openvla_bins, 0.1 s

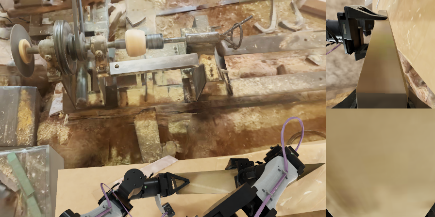R 221 241 876, -43 37 83, 7 92 -38, 75. L 64 235 842, 96 -6 28, -24 38 89, 30. Camera 1011, 0 -36 -93

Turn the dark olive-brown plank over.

128 128 128 128 128 128 96 129 128 128 127 128 128 0
